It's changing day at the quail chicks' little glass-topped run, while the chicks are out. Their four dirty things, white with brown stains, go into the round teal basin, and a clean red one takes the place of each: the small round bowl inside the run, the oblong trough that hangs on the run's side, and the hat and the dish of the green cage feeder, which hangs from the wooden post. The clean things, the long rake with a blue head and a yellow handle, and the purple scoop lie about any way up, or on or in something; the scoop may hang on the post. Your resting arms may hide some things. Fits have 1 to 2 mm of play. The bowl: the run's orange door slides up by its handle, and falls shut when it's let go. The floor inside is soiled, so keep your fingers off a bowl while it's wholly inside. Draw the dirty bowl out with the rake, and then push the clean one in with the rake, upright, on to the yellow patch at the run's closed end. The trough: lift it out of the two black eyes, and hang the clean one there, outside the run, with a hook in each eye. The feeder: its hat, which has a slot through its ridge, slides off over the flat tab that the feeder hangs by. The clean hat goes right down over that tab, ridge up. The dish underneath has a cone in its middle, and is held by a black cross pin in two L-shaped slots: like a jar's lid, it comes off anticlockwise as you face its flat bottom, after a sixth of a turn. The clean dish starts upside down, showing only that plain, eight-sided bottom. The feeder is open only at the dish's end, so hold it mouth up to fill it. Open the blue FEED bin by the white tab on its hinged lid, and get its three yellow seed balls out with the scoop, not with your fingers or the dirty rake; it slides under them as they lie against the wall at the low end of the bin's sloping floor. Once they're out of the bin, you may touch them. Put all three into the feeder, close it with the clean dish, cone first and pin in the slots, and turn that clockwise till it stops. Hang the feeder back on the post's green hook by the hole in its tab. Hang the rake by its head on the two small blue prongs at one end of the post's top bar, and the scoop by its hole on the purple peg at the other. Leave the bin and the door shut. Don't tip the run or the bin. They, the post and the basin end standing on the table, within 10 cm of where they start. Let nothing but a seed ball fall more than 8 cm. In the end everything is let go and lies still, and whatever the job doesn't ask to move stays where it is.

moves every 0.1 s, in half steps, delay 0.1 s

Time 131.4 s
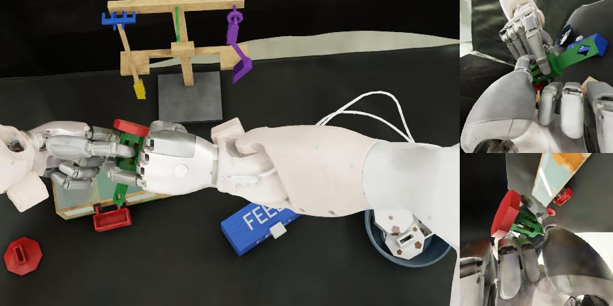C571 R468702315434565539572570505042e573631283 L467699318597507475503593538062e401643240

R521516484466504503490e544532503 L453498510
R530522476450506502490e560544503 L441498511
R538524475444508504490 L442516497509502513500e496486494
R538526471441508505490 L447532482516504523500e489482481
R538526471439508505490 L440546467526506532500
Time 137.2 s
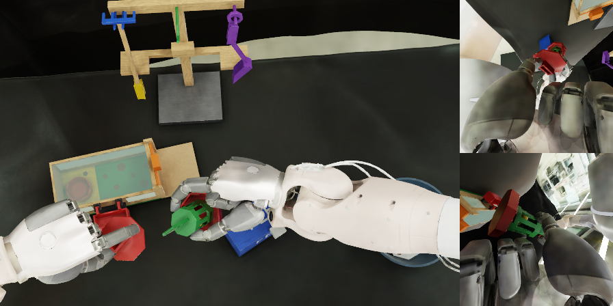C571 R489719295424549457557518420042e603665274 L467701284543587524566452557031e390644201

R480496500506502504490 L548470502512528503490
R494498500 L536488507508518503490
L521506510504508500490
L513518511
L506512504
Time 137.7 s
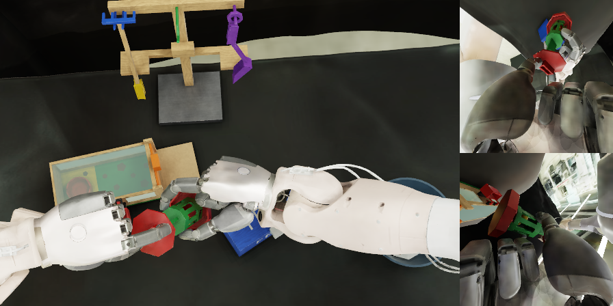C571 R485718295423549460556522420042e600666275 L477696285546586523575448540031e391641211

Re504510494
Re504510494
hold
hold
hold
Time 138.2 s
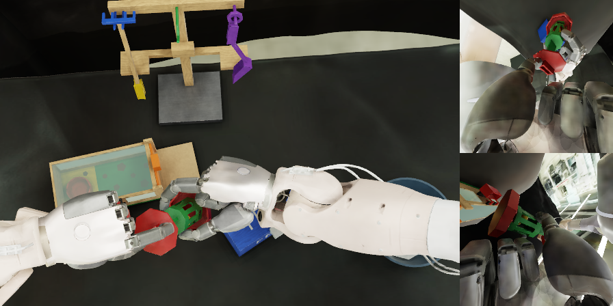C571 R485718295422548460556522420042e601667274 L477697286546586523575448540031e391641212

hold
hold
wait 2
L500502500
L498506500500502498490
L498506502
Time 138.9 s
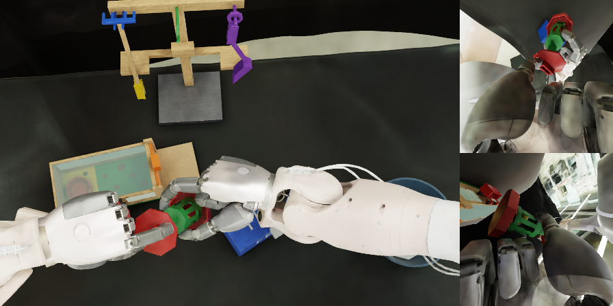C571 R485718295422548460556522420042e601667274 L477698286547585523575448540031e391641212

L500506500
L500506500500500496490
L498506500
L500506502
L502506504
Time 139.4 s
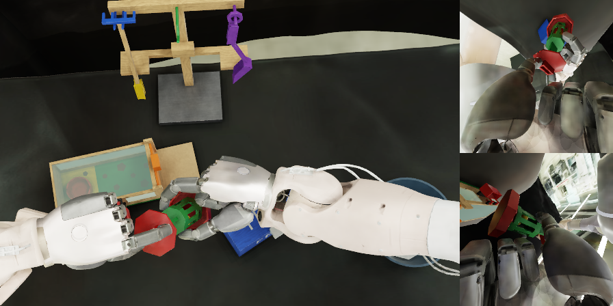C571 R485718295422548460556522420042e601667274 L476699286549584523575446539031e391642213

L504506502
L504506502
L504506504
L502504502
L502504502e503488510
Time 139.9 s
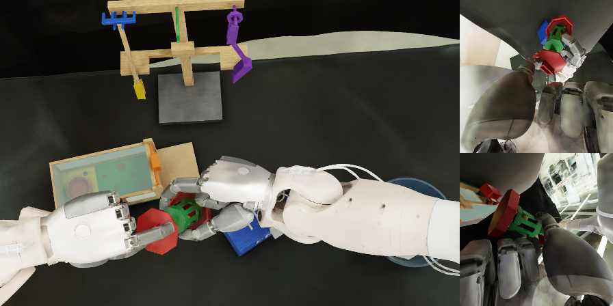C571 R485718295422548460556522420042e601667274 L477701287549584523575446539031e392641215

L502506504e505486514
L504504504
L504504504
L502504504
L502504502
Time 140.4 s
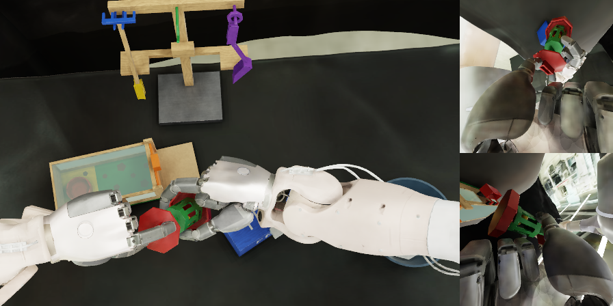C571 R485718295422549460556522420042e601667274 L478702287549584523575446539031e392640217

hold
hold
hold
L504508504
L507514509
L509518511
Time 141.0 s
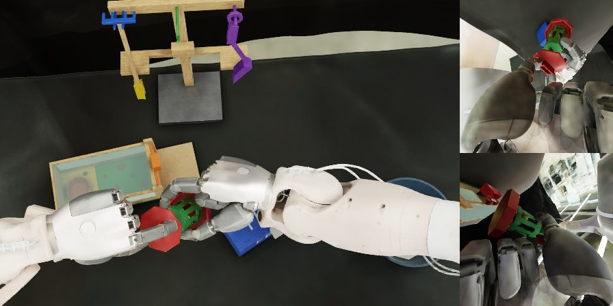C571 R485718295422548460556522420042e601667274 L478704288549584523574446540031e393640220

L509522511
L509524511
L509522511
L509518511
L507516509e512494527
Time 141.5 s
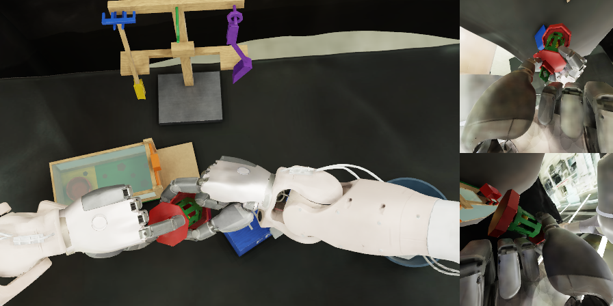C571 R485718295422548460556522420042e601667274 L481710292549584523574446540031e395640226

L504508504500502500524e509490517
L500500502500502502524
L500500500500500500514
hold
hold
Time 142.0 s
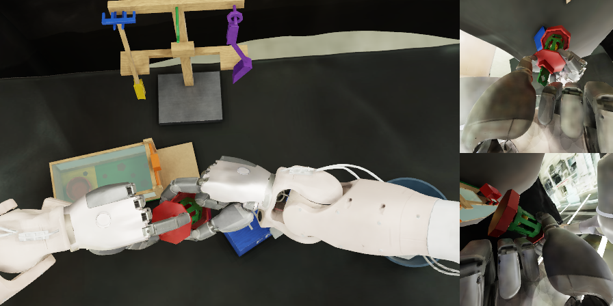C571 R485718295422548460556522420042e601668274 L481710292549584523575446539049e396639228

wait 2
R501496510498504504490 L493486493
R500494520494510506490 L487472489
R499488540487522513490 L477452484
R499480562482532519490 L470438478
R500476576476538522490 L475452484
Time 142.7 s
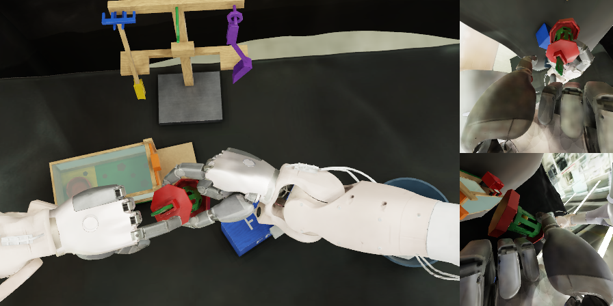C571 R485715303414539467543520412042e601670273 L477703289549584523575446539050e393638221

R499474584474544528490 L483468491
R499474584474546528490 L492484495
R499474586474544526490
R497472586474544528490
R495472586472544528490e466544493 Le502488504
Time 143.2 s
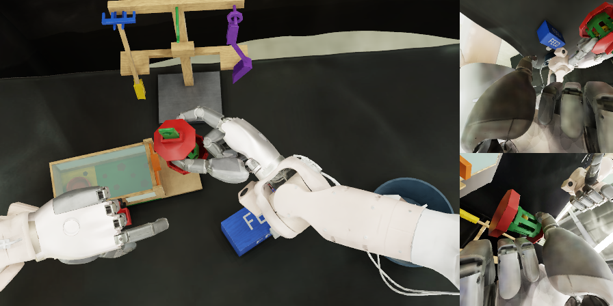C571 R485706329400507506494499400042e596680271 L474697287549584523575446539050e392638214

R496474580474542526490 Le504486506
R498476576476540524490
R495482566482528519490
R494488556489518511490
R495494542496508506490
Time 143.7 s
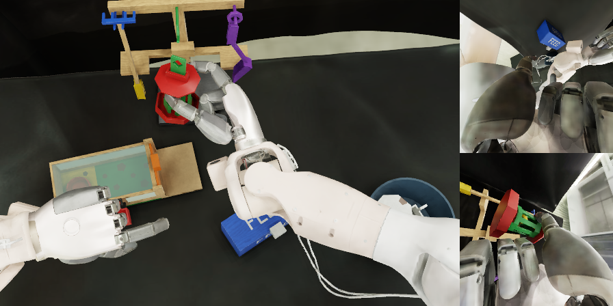C571 R485701350407493537465476409042e587687271 L474697287549584523575446539050e392637214

R496498530
R497500514
hold
hold
hold
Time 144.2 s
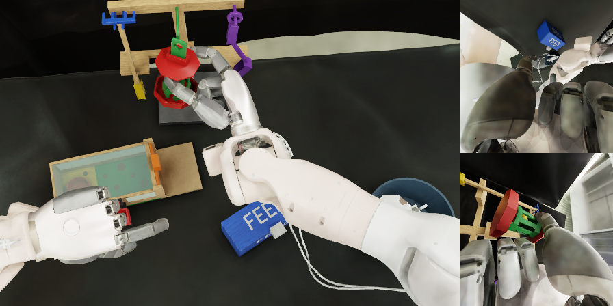C571 R484700354408492537465476409042e583687272 L474697287549584523575446539050e392637214

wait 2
R500500502
R500502506500498500490
R499504512
R499506516
R497508516
R499510516
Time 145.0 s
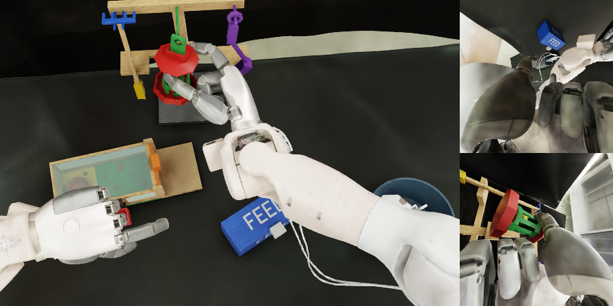C571 R484702357407492537466476409042e581687272 L474697287549584523575446539050e392637214

R499510512
R499512508
R500508504
hold
hold
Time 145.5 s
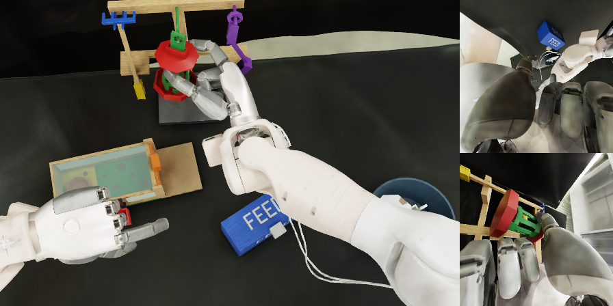C571 R484704359407492536466476409042e579688273 L474697287549584523575446539050e392637214

hold
R502502500500500500527
R502502500500500500527
R502502500500500500516
hold
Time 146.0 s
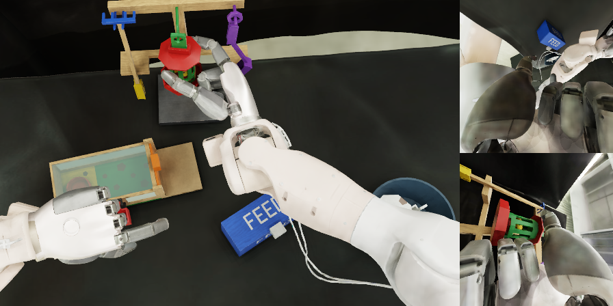C571 R484704359407492536466476409062e579688273 L474697287549584523575446539050e392637214

hold
hold
hold
R506506498498506498500
R512510497496514498500
R520518496492522497500
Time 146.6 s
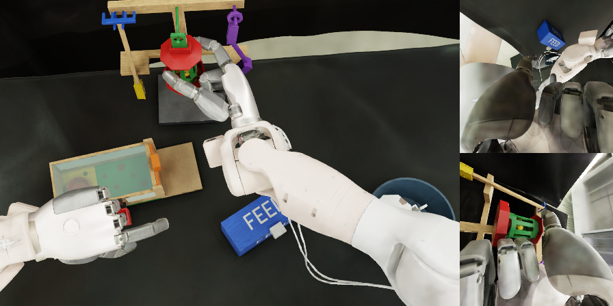C571 R485705359409493540463476410063e579688272 L474697287549584523575446539050e392637214

R527524494490530497500
R525522490494522498500
R519516485496510500500
R533514466496494500500
R542514447498480500500
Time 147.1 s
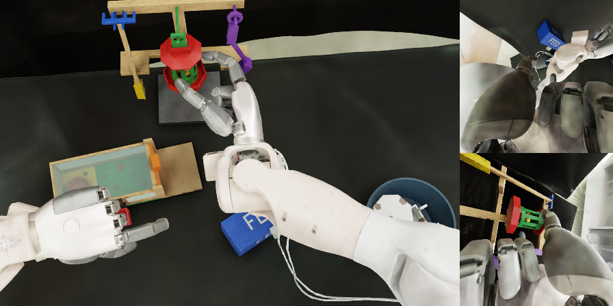C571 R492709354415497552451471418063e585691268 L474697287549584523575446539050e392637214

R548514446500478498500e577506460
R544512445500476498500e572504458
R533512463500484500500
R522504478500490500500
R509502489
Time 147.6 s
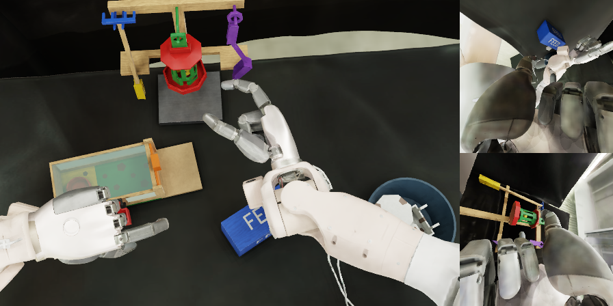C571 R502712342407497536466471411063e599691262 L474697287549584523575446539050e392637214

hold
hold
hold
hold
hold
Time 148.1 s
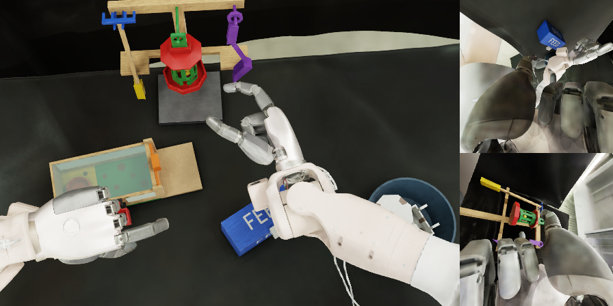C571 R502712342407497536466471410063e601690261 L474697287549584523575446539050e392637214

hold
hold
hold
hold
hold
